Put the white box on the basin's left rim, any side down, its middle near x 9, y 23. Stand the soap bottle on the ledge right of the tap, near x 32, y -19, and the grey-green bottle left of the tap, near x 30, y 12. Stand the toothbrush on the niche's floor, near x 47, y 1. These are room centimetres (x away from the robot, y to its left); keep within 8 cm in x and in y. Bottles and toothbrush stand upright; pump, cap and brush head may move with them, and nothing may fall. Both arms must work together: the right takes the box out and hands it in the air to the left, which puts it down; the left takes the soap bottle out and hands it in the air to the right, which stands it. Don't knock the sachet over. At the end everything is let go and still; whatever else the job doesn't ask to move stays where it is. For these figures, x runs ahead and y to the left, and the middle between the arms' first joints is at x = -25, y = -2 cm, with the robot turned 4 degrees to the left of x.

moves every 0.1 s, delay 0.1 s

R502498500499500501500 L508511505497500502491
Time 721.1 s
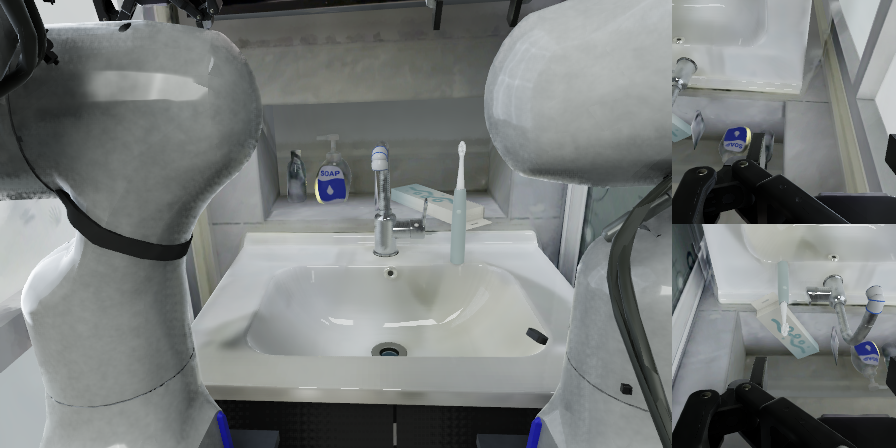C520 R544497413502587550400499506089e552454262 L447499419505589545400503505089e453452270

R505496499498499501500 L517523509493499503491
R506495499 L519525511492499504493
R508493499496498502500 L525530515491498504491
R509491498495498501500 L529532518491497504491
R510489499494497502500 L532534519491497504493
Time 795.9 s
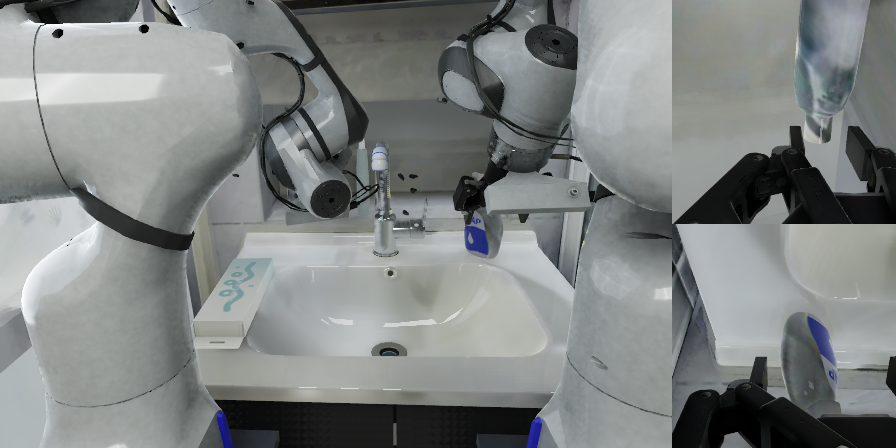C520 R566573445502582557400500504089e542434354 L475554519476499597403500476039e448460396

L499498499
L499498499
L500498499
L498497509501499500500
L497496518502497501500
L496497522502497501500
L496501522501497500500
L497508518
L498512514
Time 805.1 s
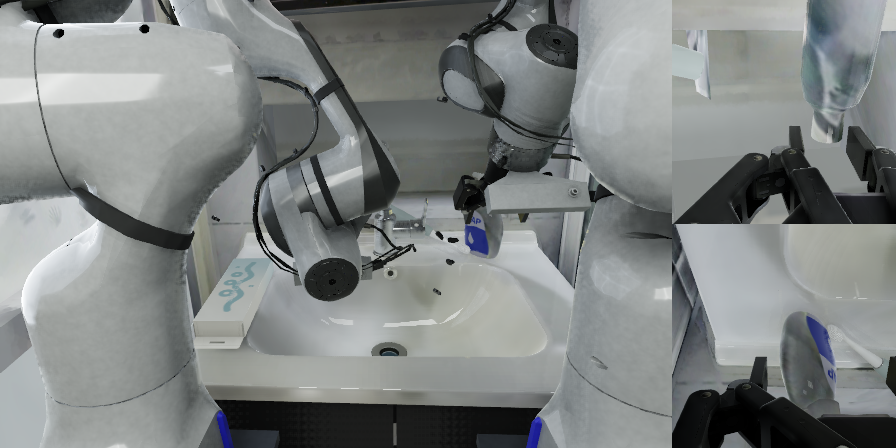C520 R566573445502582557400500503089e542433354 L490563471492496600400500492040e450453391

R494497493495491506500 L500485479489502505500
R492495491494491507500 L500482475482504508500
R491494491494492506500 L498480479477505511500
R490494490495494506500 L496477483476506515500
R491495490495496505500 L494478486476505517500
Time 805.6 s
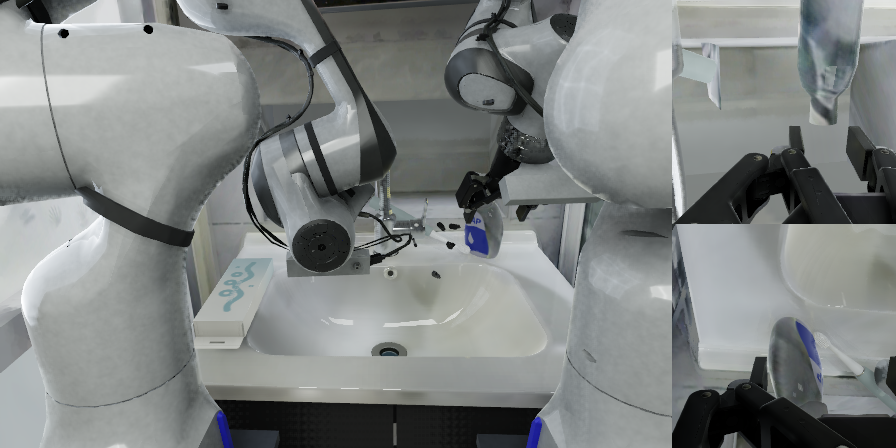C520 R564572444492586551401496491089e548432351 L491561466496514599400495497040e452443379

R492496490496497504500 L494479489476505517500
R493497491496498504500 L496482491477504517500
R494497492496498503500 L499484495477503517500
R495497492496498503500 L502485499477503517500
R495497492496499503500 L505487501476504516500
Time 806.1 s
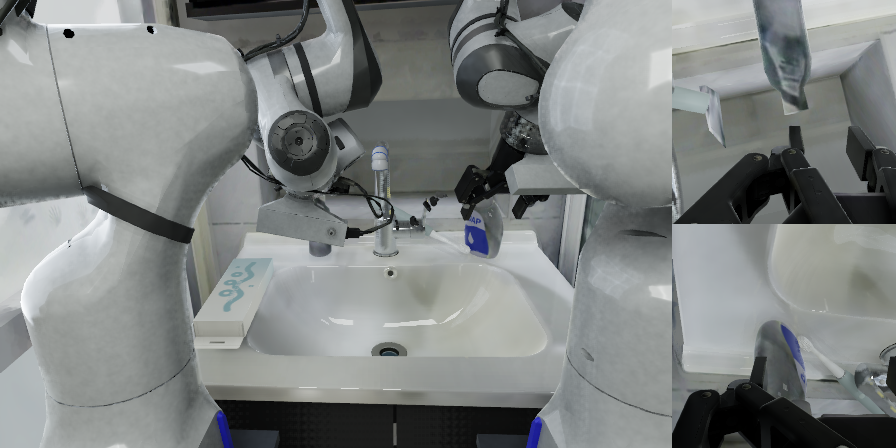C520 R562570441486587547401492485089e551430347 L486557461495542591403476505040e461429353

R495497492495499503500 L507488503476505515500
R495497492495499502500 L507488503476506515500
R494496492495499502500 L509488503477508514500
R494496492495500502500 L511487503477510513500
R495495491495500502500 L513486502479513511500
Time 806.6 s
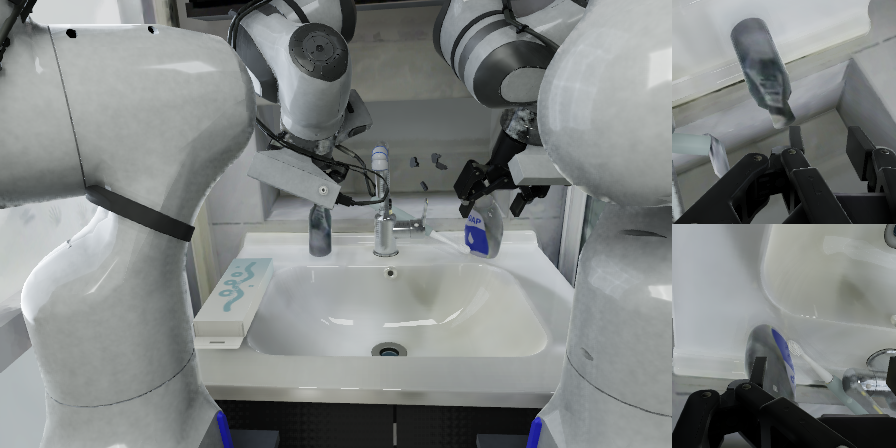C520 R561569440483589541402491480089e555429343 L484554460485565575410460517040e464428346

R496495491495500502500 L515485502481515510500
R496494491495501502500 L516484502484517509500
R496494491495501502500 L516483501486518508500
R495494492496502501500 L516485497487520507500
R495494492496502501500 L516485495488521506500
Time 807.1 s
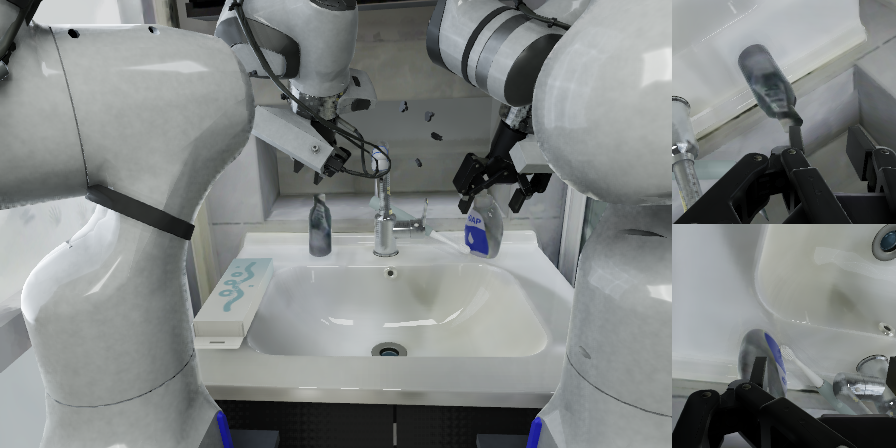C520 R560566437482591536403490478089e559427338 L486551459485579560419456538040e464427343

R494494491495503501500 L518487494489524506500
R495494491495503501500 L519488494490527506500
R495493491495503500500 L520493494492529506500
R496493491495504500500 L520497495493530506500
R496493491494504500500 L520502496494531506500
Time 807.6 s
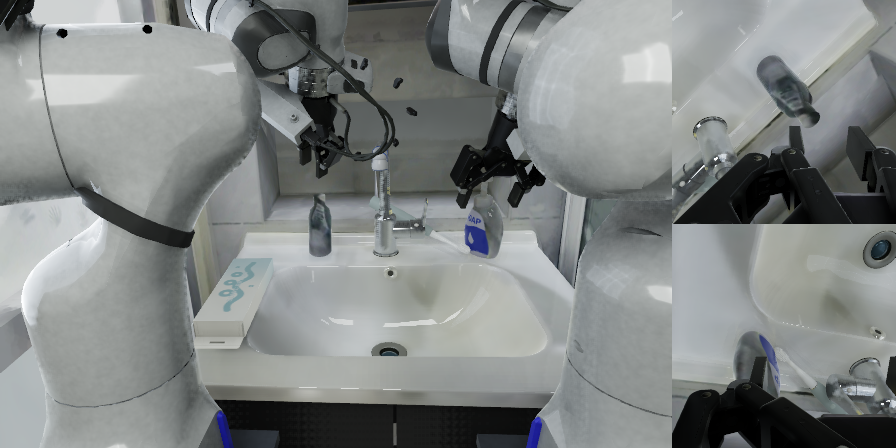C520 R559563435483593532403490478089e562427332 L489548457493587550438457566040e464427339

R496493490494505500500 L520506498495532506500
R496493491494505499500 L520510500496532505500
R496493491495506499500 L520515501497532504500
R496494491495506499500 L520520503498532503500
R496494491495506499500 L519524504499532503500
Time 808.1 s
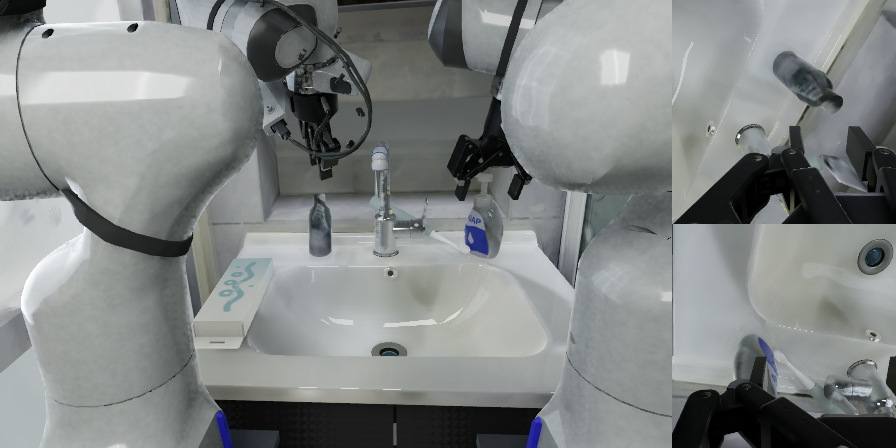C520 R558560433486595529402491481089e562426327 L492549456502589546465457583040e462427339

R497495491495506499500 L519524507500530502500
R497496492495506499500 L519523509500528502500
R497497493495506499500 L519522511501526502500
R497497493495506499500 L520520514502526503500
R497497493495506498500 L523520520503527503500
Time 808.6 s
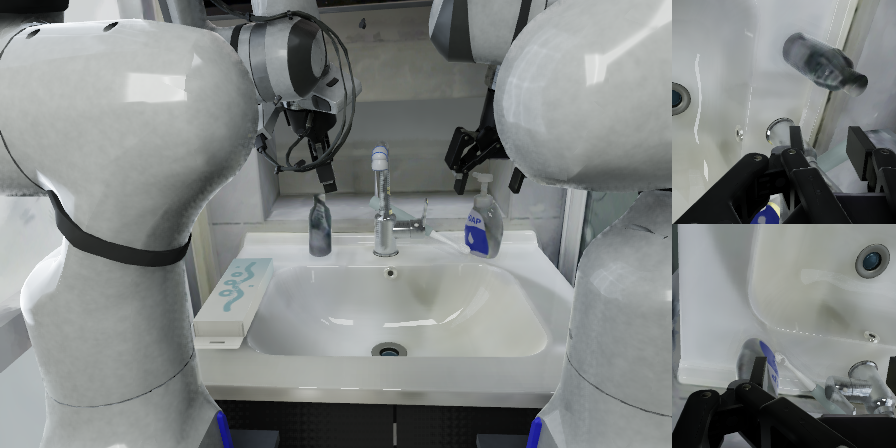C520 R557557432489596526401493485089e561426323 L495555456515589543492458590040e462428346

R498496493495506498500 L526521526503529503500
R498495494495507498500 L531524531504531502500
R498494494495507498500 L534526535503532501500
R498493495495507498500 L536528539503532500500
R497493495495507498500 L537527542502532499500
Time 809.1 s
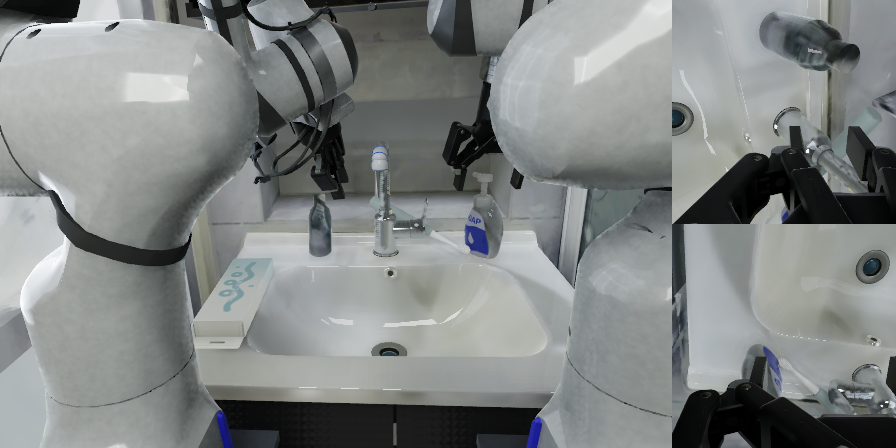C520 R557555429493597523401495490089e560426319 L501559461525588540522454586040e465430355

R498493496495508498500 L537526543503531497500
R498494498496507498500 L536524541502528496500
R498495499496507498500 L533521536502523496500
R498496500496506498500 L531518531502519496500
R499497501496505498500 L528516526502517496500e483523539
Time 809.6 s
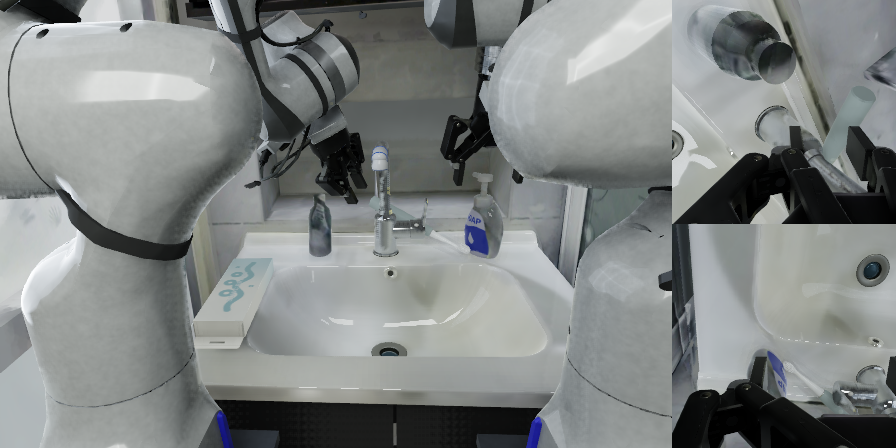C520 R556552427497598521400498495089e559426315 L509565472536587533547452574040e463436369

R499497501497505499500 L525514522501515497500e480521535
R499498502497505499500 L521512519501513496500
R499499502497505499500 L518511518500510496500
R499499502497504499500 L519509516500508496500
R498499502497504499500 L521508514500509496500
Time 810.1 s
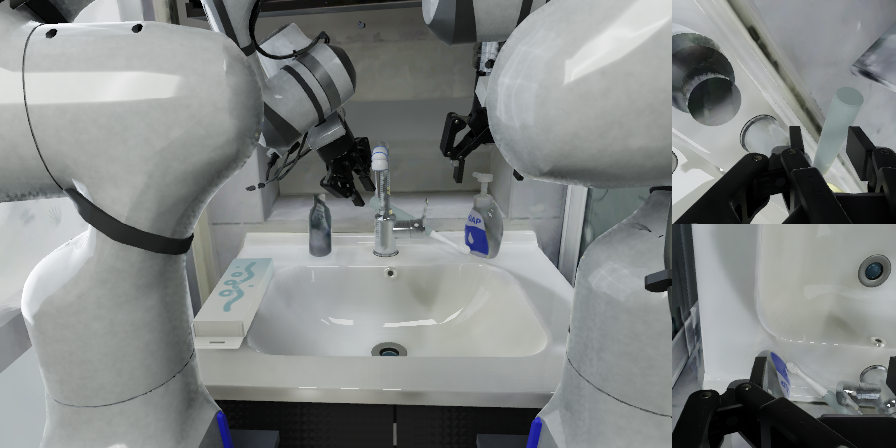C520 R556551427498598520400499497089e558426314 L512568478541586530556450566040e459441377

R498499502497504499500 L521507514500509496500e482518523
R498499502497504499500 L518507512500508496500e479517522
R499500502497503499500 L514507511500505496500
R499500502498502500500 L511506510500503496500
R500501502 L512504508500502496500
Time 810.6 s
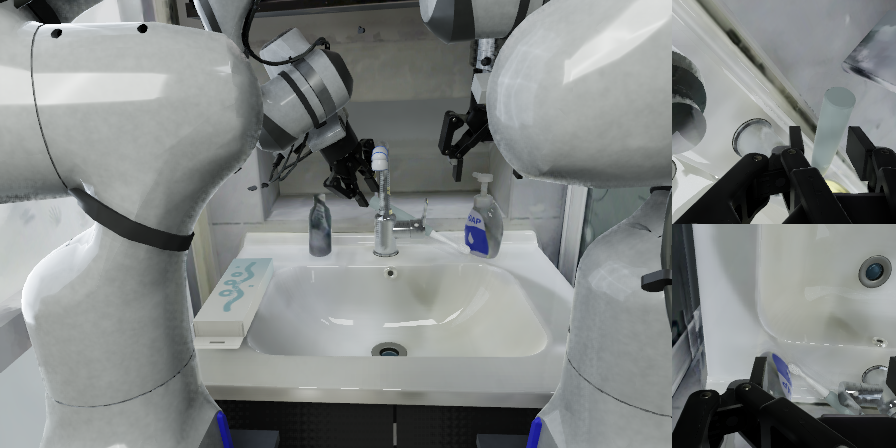C520 R556551427500598519400500499089e558426314 L515570480543586527561450562040e455443381

R499501502 L514502507500501497500
R499501502 L514501507500501497500
R499502502 L511502506
R499502502 L506503505
R499503502 L502503503
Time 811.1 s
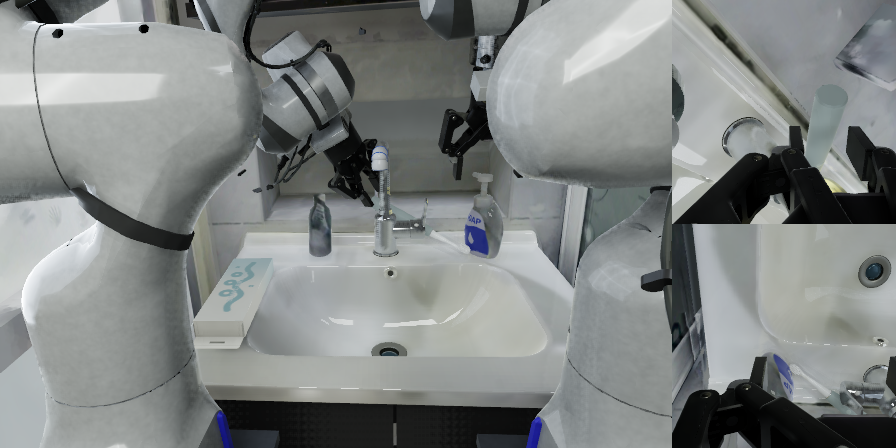C520 R556550427500598518400500501089e558426314 L518570481546585526560448561040e454445383

R499503502 L500502502
R499502501
hold
L499498499
L499498498
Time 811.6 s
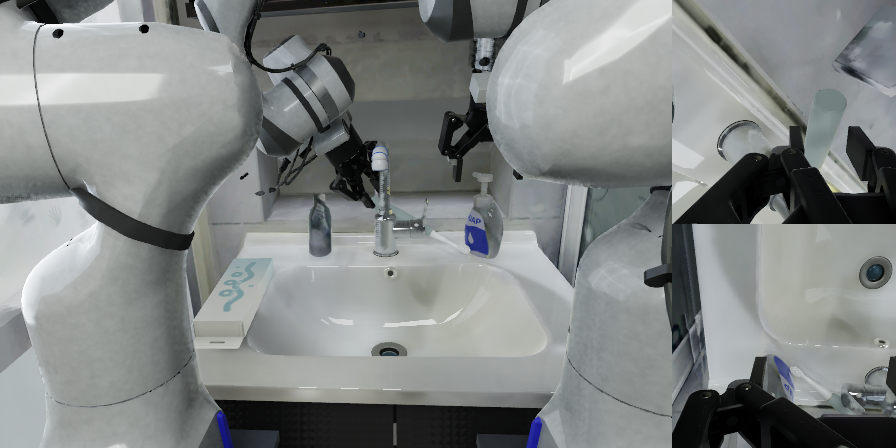C520 R556551427500599517400500501089e557426316 L518571482547584526559448561040e453447385

L499498498
L498498498
L498499499
L498499499
L498499498
L505507503502502501500
L511515507503504501500
L514520508503504501500
L517524510503503500500e496524524
L515523510502502500500e494524524
L513520511
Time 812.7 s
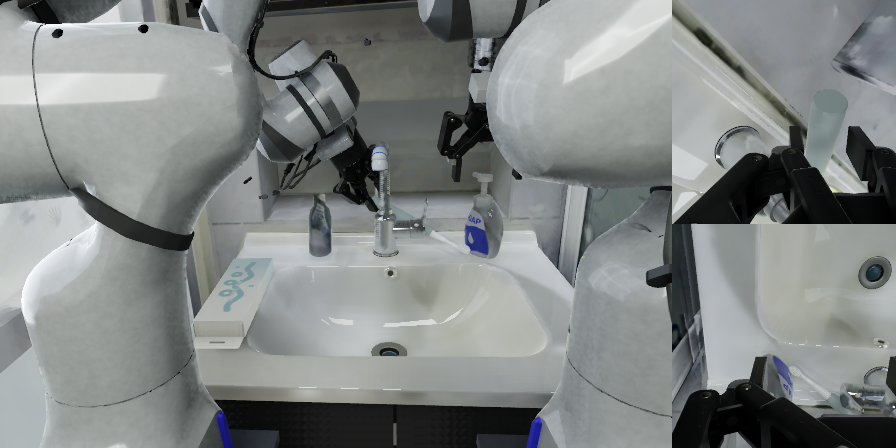C520 R556551427500599517400500501089e557426316 L520574483546585527563448558040e453449387

L509515510
L507511509
L506507507
L505506506
L505505505
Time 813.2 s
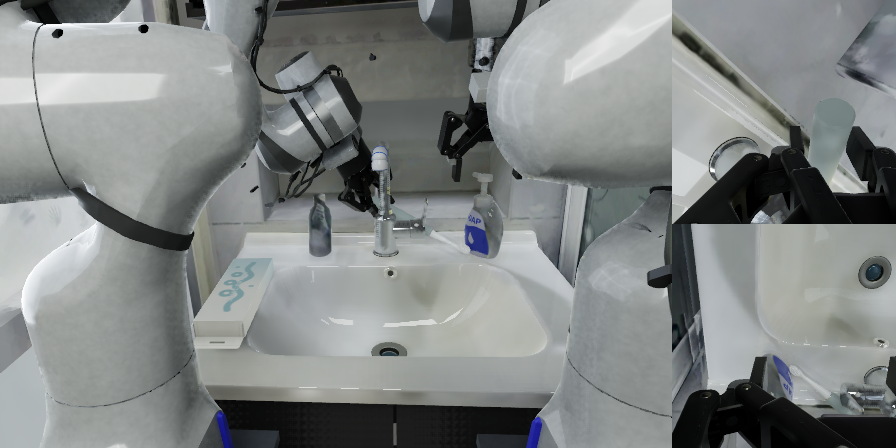C520 R556551427500598517400500501089e558426316 L522577485546584528563447557040e452452390

L504505504
L504505504499499499460
L504505504499499499460
L504505504499500499464e496508507
L504505503500500499473e496507506
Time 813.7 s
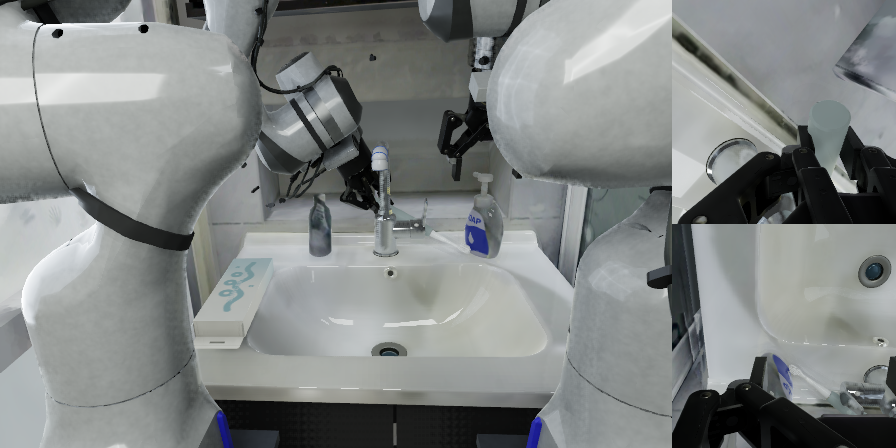C520 R556551427500598518400500501089e558426315 L523577485546584528563447557027e452453391

L503505503500500499473
L502505502500500499474
L502505502
L502505502
L502505502
L502505502
L497500503501498500490
L492496504502495500490
L486490505502491500490
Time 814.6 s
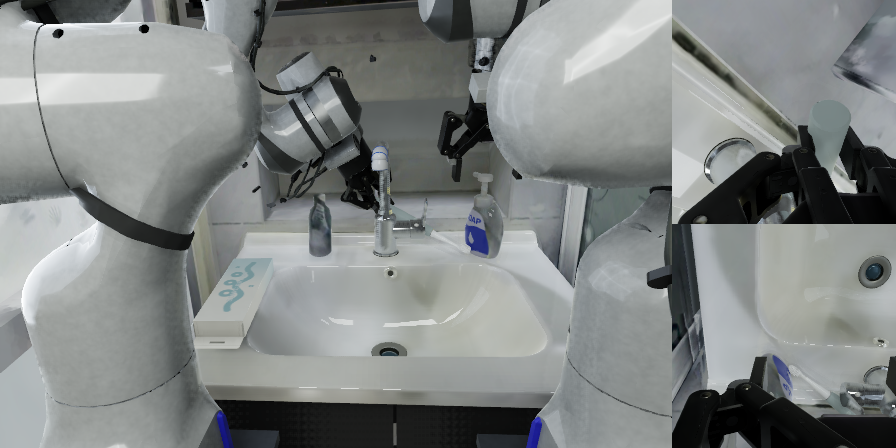C520 R556551427500598518400500501089e558426315 L523577485546584528562447558027e452453391

L480485506502488500490
L475481504501485500490
L471478501500483500490
L468475496498482500490
L467474491497481500490
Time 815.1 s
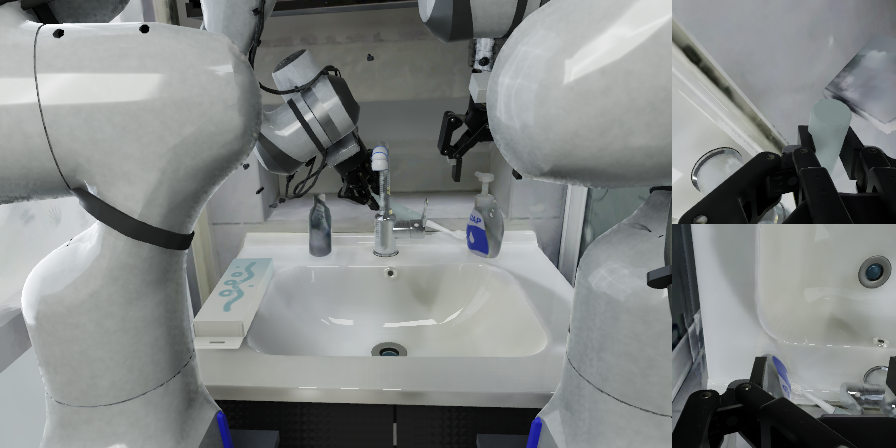C520 R556551427500598518400500501089e558426315 L519575489544583535551445566026e451452390

L473478488497486501490
L479483486498491502490
L484487486499495503490
L486491486499497503490
L487492487500498503490e501486485
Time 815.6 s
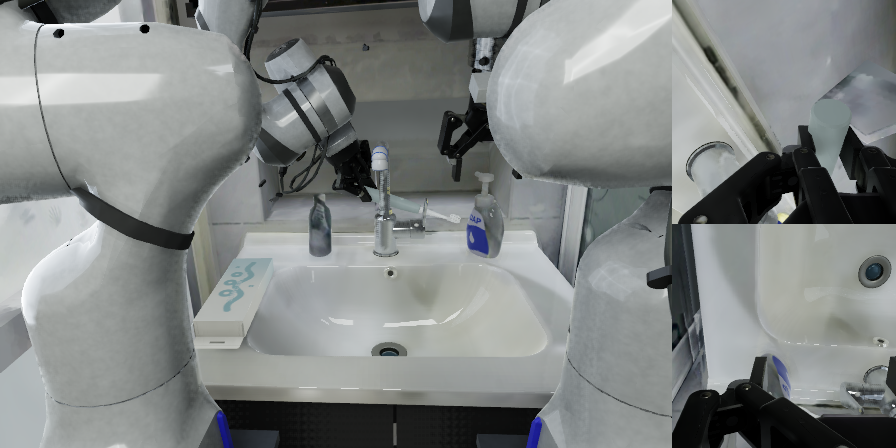C520 R556551427500598518400500501089e558426315 L515570490541583538541446573026e452449387

L487492488500499503490
L488491490
L492490494
L496491497
L499494499
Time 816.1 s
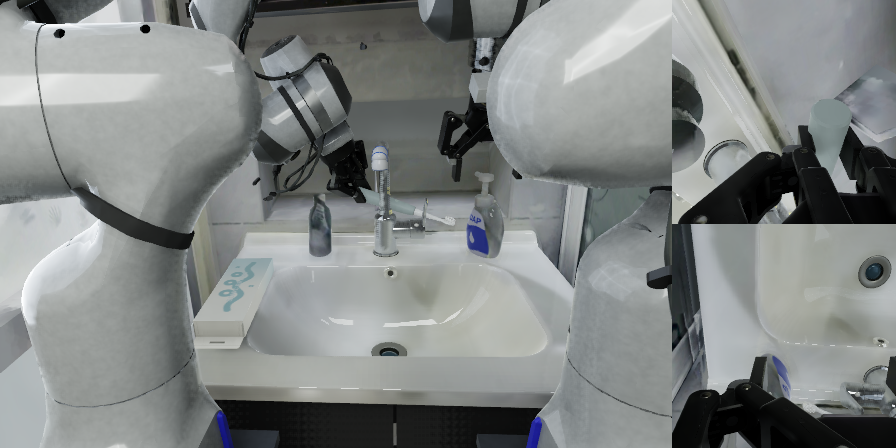C520 R556551427500598518400500501089e558426315 L511569487539584539541447574026e452446384

L501498500
L502501501
L503502502
L503502502
L503502502
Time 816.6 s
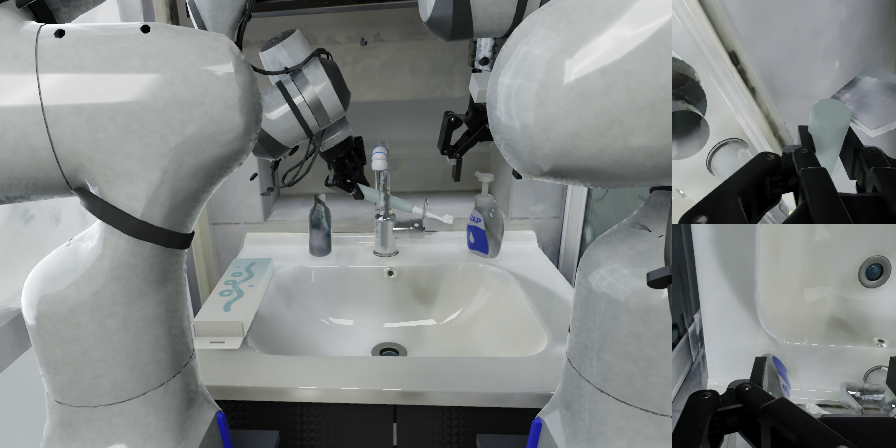C520 R556551427500598518400500501089e558426315 L511568486538584539542447573026e453445383

L503502502
L503502502
L503502502
L503502502
L502501503
L502500503
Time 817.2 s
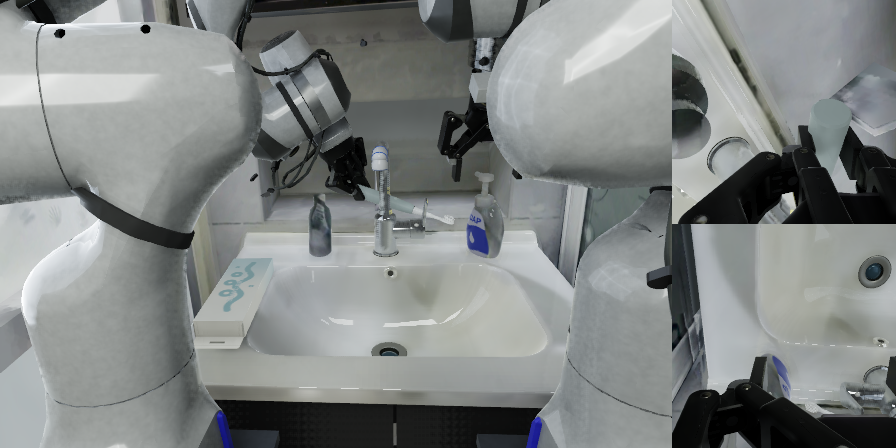C520 R556551427500598518400500501089e558426315 L511568486538584539542447574026e452445383

L501500503
L501499503
hold
hold
hold
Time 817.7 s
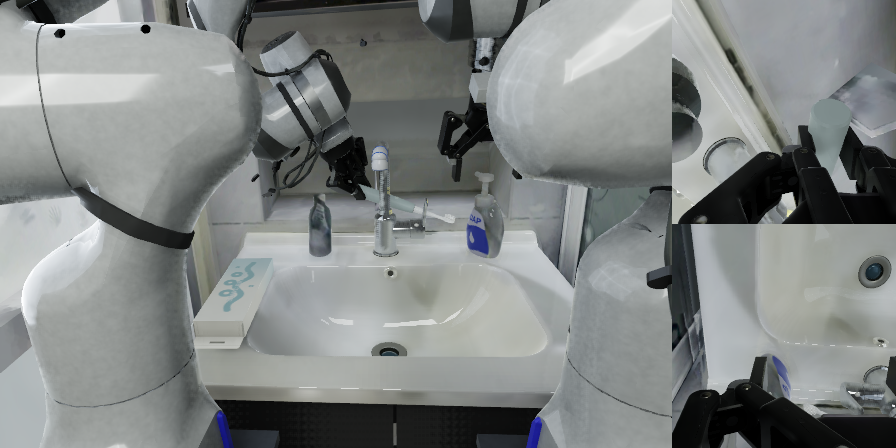C520 R556551427500598518400500501089e558426315 L512568487539584539542447574026e452446383

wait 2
R498499498496505499491 L497499492498492501490
R496498495492510499491 L494497485497484501490
R493497494489513500484 L488492479497478500490
R490494496488515501491 L482483474499474501490
R489493499488515503484 L472473472502472500490
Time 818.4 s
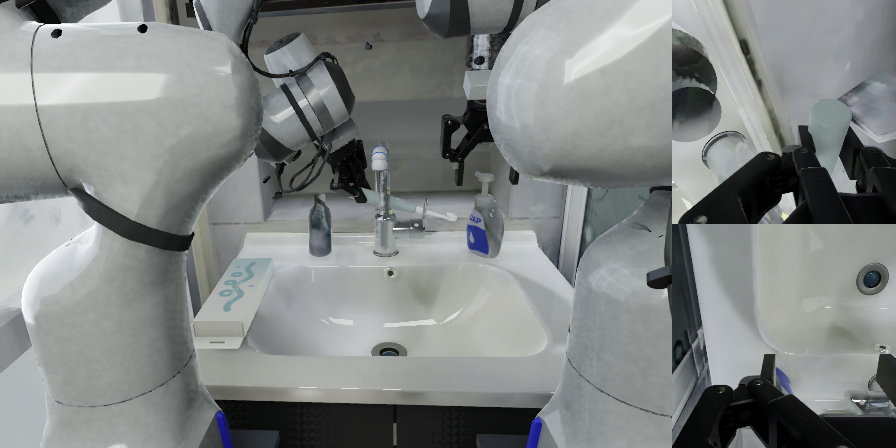C520 R555551425500599512400499508074e557426315 L512569485536585540531449580026e455445382

R487494500488515505491 L464467472504471500490
R484495502489514508484 L457462473507472499490
R481497504490513509491 L452460474508473499490
R483498505492510508494 L460468477507479499490
R482498506493509509500 L459469476507481499490
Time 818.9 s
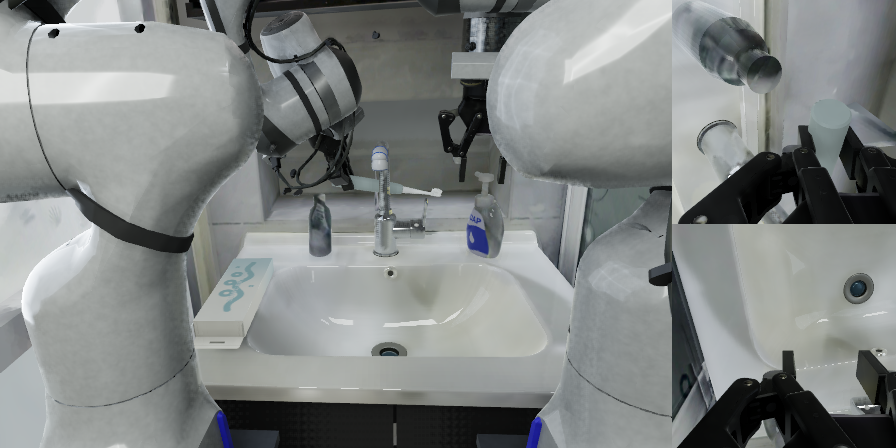C520 R552548423496600503403495522052e557426316 L503560480525581553503445583026e459438372

R481498506494509510500 L458468477507480499490
R482497506494508510500 L460471478507482500490
R480496507495508512500 L459468474505481500490
R478495508496507514500 L460466470504480499490
R479495508497506514500 L464467471503482499490
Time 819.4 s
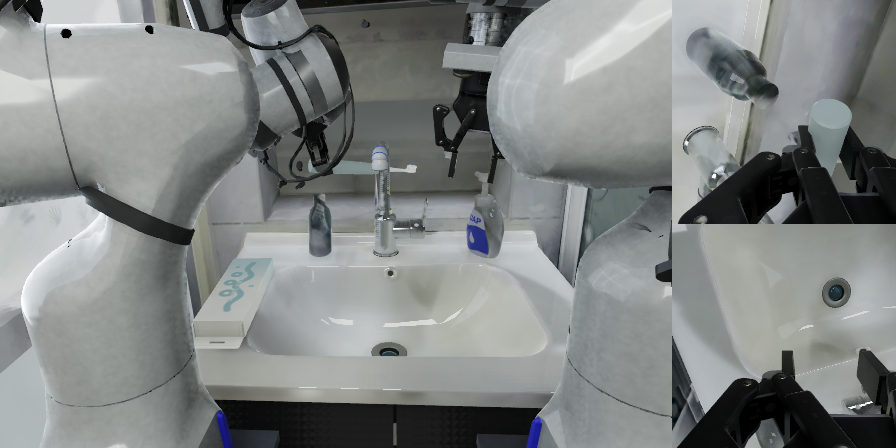C520 R548547423486599500406487531053e557426318 L492551476517577562484441579026e458433362

R478493509497505515500 L464466466500482498490
R476491509498505516500 L465466461497483497490
R479492509498504514500 L471470466497486497490
R478488511499504514500 L476465461496486494490
R476484512500505514500 L479464456493485490490
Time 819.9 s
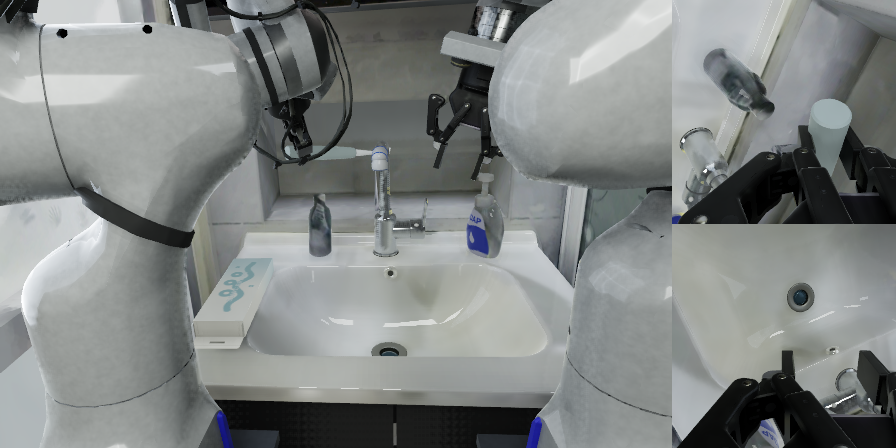C520 R543545425471596502411473538053e559426318 L483542468509579561467444576026e465428344

R479485511500504512500 L483470461494487491490
R478480512501504512500 L489469458493487489490
R477475513502505513500 L496471455491488486490
R475469515502506514500 L509474453491489482490e500508430
R475465516503507514500 L519475454491490480490e494510435
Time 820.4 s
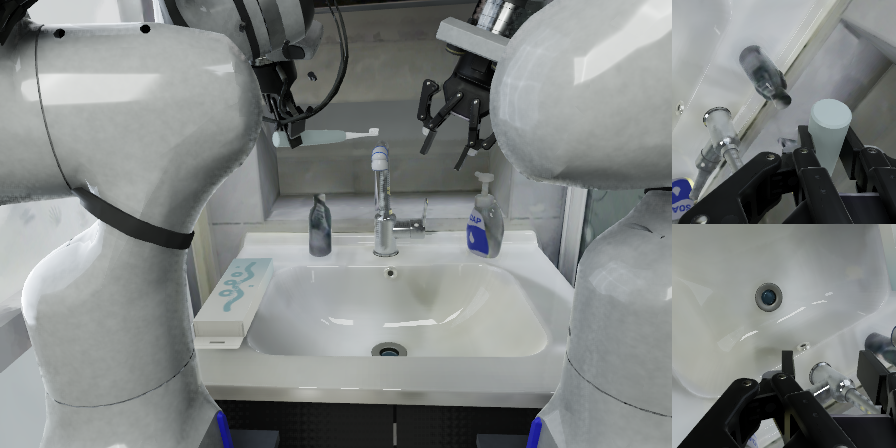C520 R537540428460592507418461542053e559426317 L480534457512584552450460577026e470427324

R480471513502505511500 L519481463495492484490
R481472512502505509500 L526486467496494484490
R481472512501506508500 L531489470497494483490
R481473512501506508500 L534491472497495483490
R482472513501507508500 L538492474497496482490
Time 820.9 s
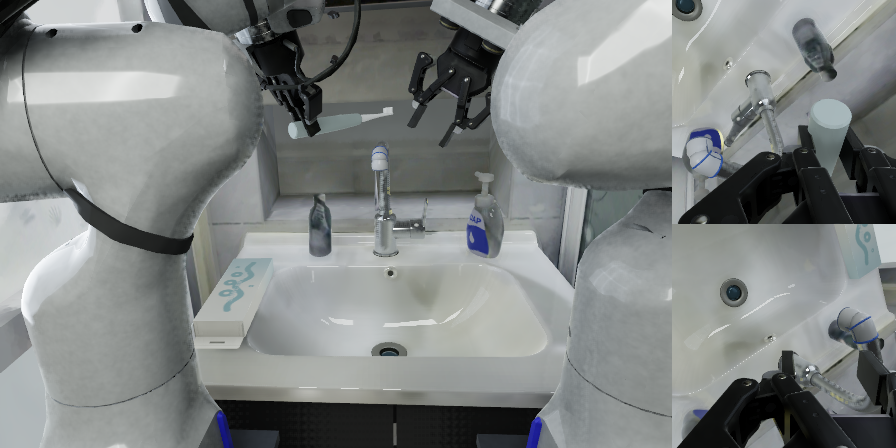C520 R533531432453587514425452545053e560427313 L490529446526585546438478576026e468429311

R482472513501507507500 L540493475497496482490
R483473513501507506500 L540493477498496483490
R484478511500506505500 L530495481499497487490
R485480510500505505500 L525495484499497489490
R486483510499505504500 L520496487500497490490
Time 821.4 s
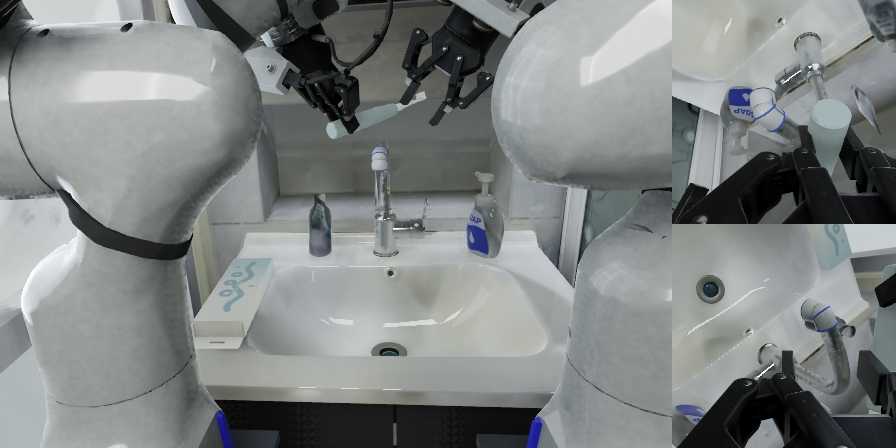C520 R530523435450584520429447547053e561427310 L505528440540581543435492575026e465430308

R487485510499504504500 L518496488500497490490
R487486510499504504500 L516497490500497492490
R487488509499504504500 L512497492501498493490
R487489508499503504500 L508498494501498495490
R487490508499503503500 L506498495501498495490
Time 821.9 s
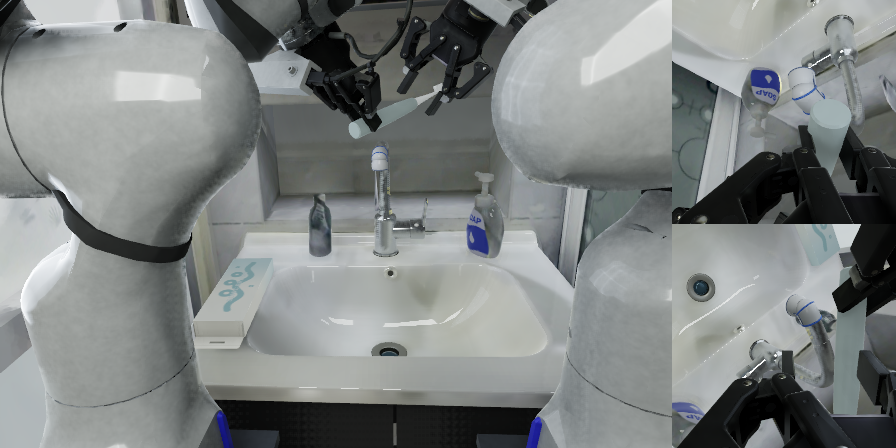C520 R529520436449583522432445549053e561427309 L514527436548577542433501574026e463430307

R487490508499503503500 L505499496502498496490
R488490508499503503500 L505499497502498496490
R488490508499503503500 L505500497502498496490
R489492508499503503500 L501500499502498497490
R489493507499503503500 L498500500502498499490
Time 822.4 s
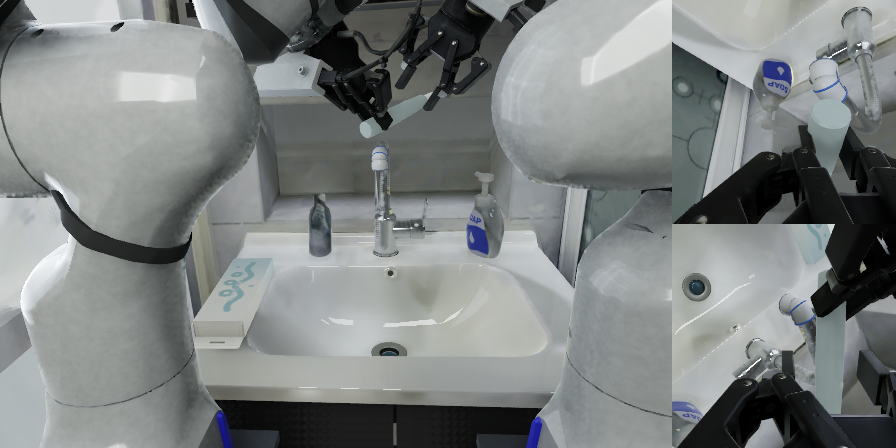C520 R529518437449583523432445549053e561427308 L517527435551576541433504574026e462430307

R489494507499503503500 L496501501503498500490
R489494506499503503500 L495501501503498500490
R489495506499502503500 L495501501503498500490
R492496506 L495501501503498500490
R495498505 L495501501
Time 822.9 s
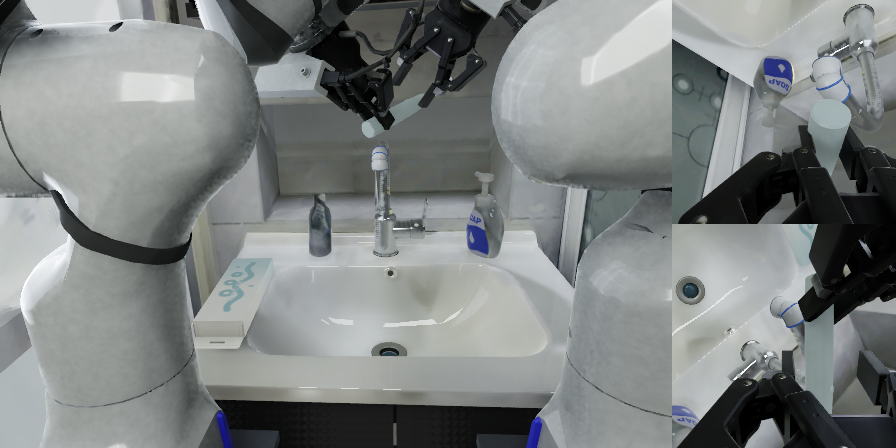C520 R527517437448582524434444550053e561427308 L517526435551575542432504574026e462430307

R499500504 L496501500
R501502503 L498500500
R501503502
R501503501
R501501501
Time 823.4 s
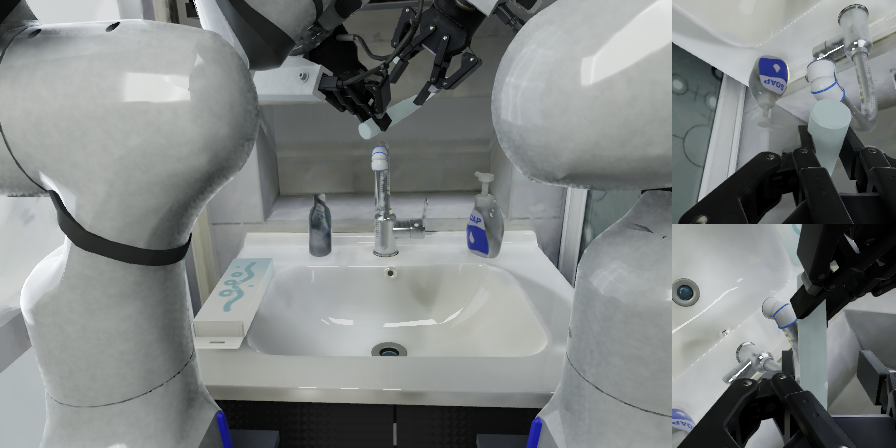C520 R525516438447582524435443551053e561427309 L516527435550575544432503573026e461429307

R501500500
hold
hold
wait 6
R494511500500498500500
R487522502500497500500
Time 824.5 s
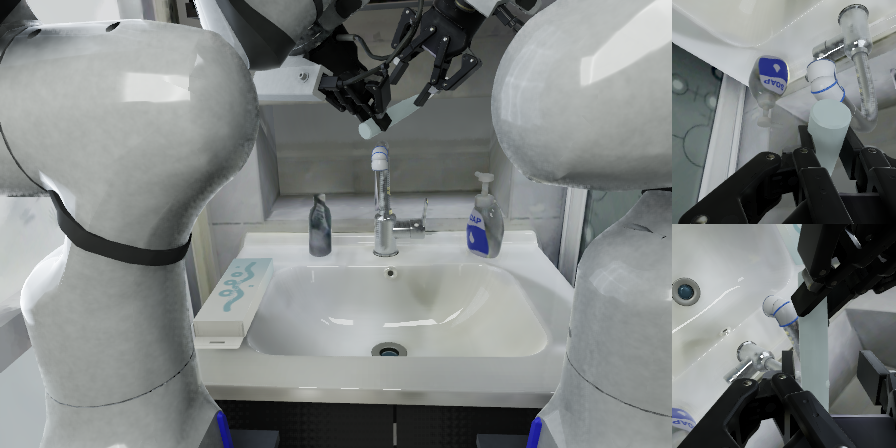C520 R526517439447582523435444551053e560427311 L516527435550575544432503573026e461429307

R483529503
R483532505
R487529506
R490523506
R494516504
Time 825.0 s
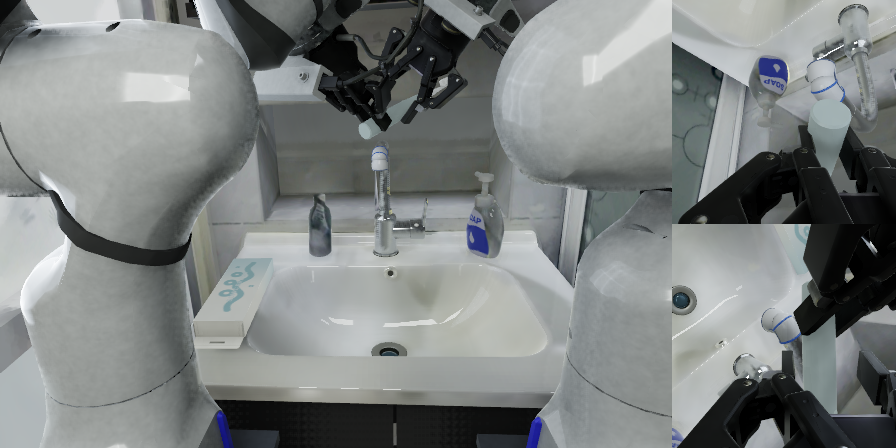C520 R520524440446581521434444550053e559426316 L516527435550575544432503573026e461429307

R496512503
R498508503
R499506502
R499506502
R499506502
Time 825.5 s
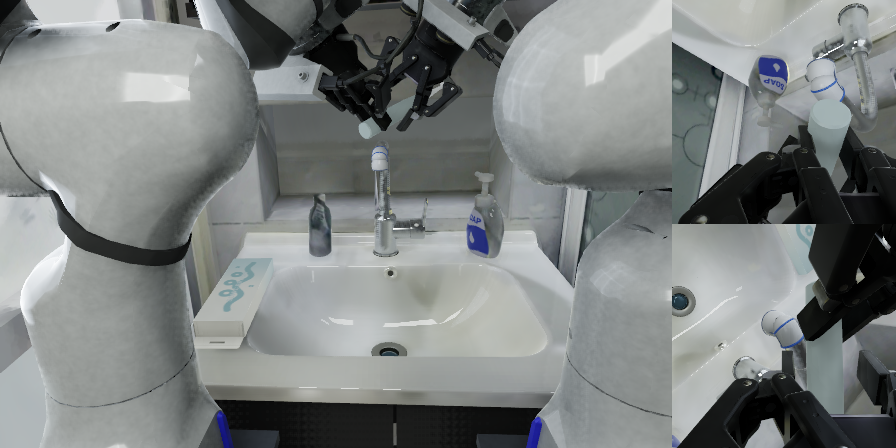C520 R519526440446582520434444550053e559426318 L516527435550574544432503573026e461429307

R499506502502500498460
R499505500502500499460
R500504499501500499460
R501502499500500500460
R502500499500500500470
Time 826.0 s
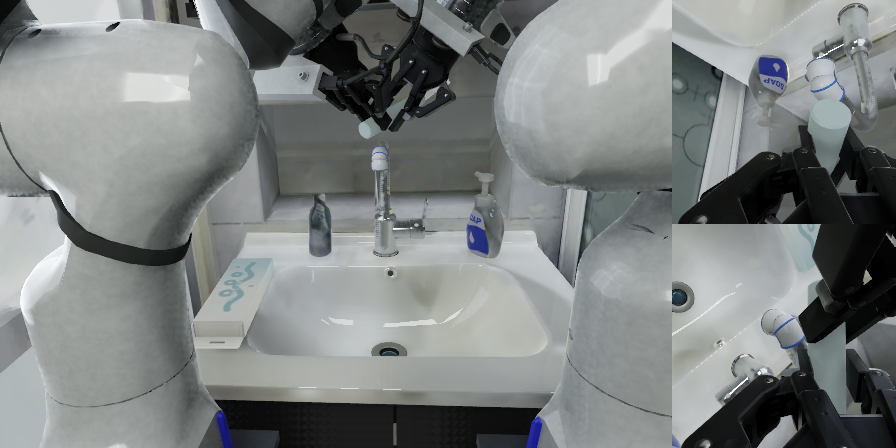C520 R519527441447582522433444549029e559426318 L516527435550574544432503573026e461429307

R502499500500500500474
R502499500500500500474
R502500500500500500474
hold
hold
hold
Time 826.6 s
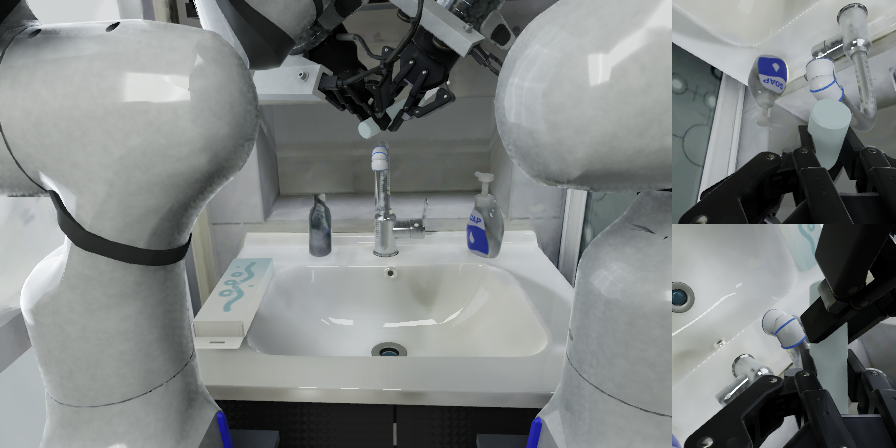C520 R519527441447582522434444549027e559426318 L516527435550574544432503573026e461429307

hold
L500501499499501499528
L500501499499501499528
L500501499499501499528
L499500501500500500519
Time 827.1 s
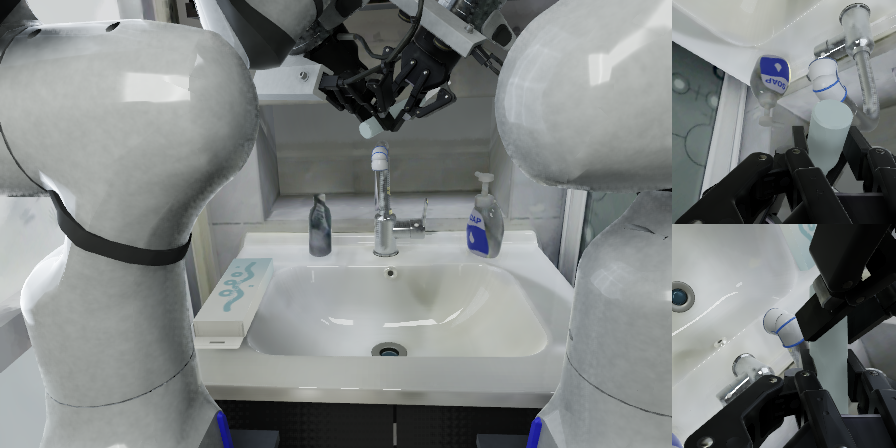C520 R519528441447582522434444549027e559426318 L517527435551574544432503573040e461429307

R498499499 L497500501500500500509
R498499499 L497501501
R498499499 L497501501
R498499499 L498501501
R498499499 L498501500
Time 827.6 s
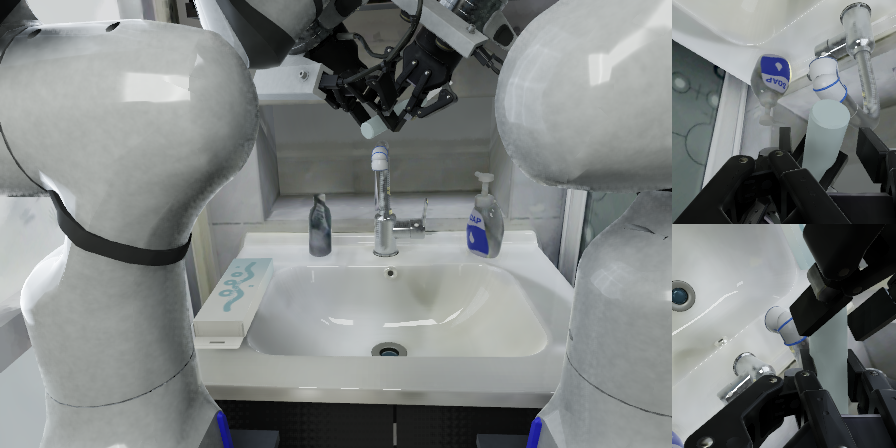C520 R520528441447582522434444549027e559426318 L517526435551574544432504573054e461429307

R498499499
R498499499
hold
L494492495
L488484490
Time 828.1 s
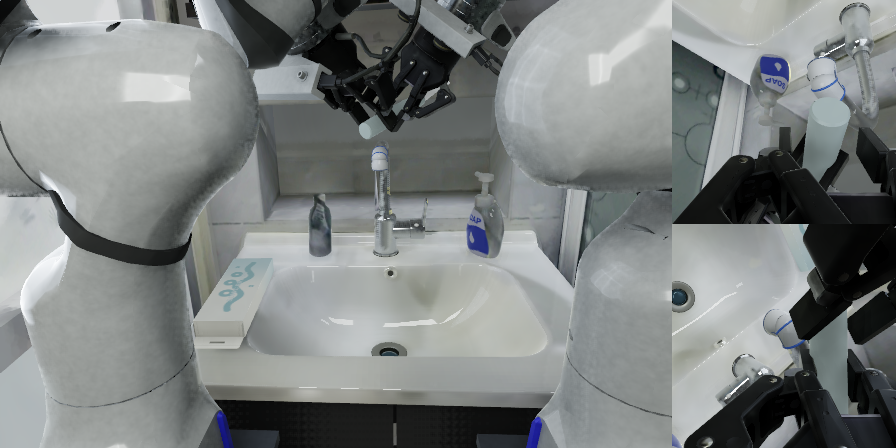C520 R519528440447582522433444549027e559426318 L516526435551574543432504573054e461430306

L482475485
L477470479
R515501493503499495490 L480477483495501497500
R528503487506497491490 L485486490491504494500
R527503486506497492490 L489496495491503495500
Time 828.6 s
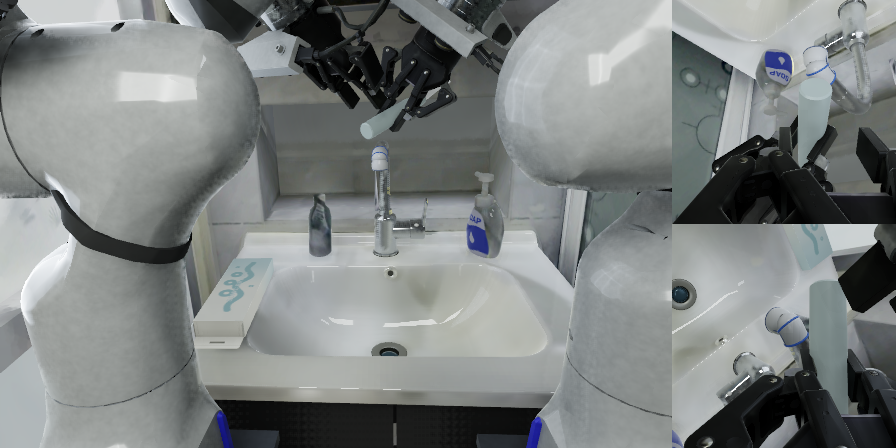C520 R520528440449583522432445548027e559426317 L512518432554574541435506576054e460433298

R529504481509495489490 L492501503488505494500
R530505478512492486490 L497501509486508492500
R527506476514489484490 L498499513485509491500
R522506476514487483490 L497499517485510490500
R513505478514485483490 L498501518486509491500
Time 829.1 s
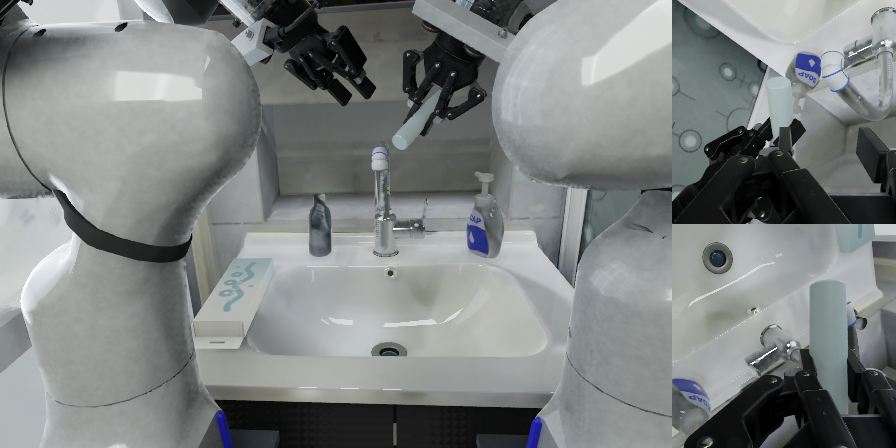C520 R531529435460587529420452536027e560427308 L509516430566571525444524579054e458431302

R506504481514484482490 L499501516487508491500
R498504485514483483490 L500501514489507492500
R493504488514482483490 L501500512490506493500
R488504491514481484490 L501499509491505493500
R483503494514481484490 L501498507492505494500
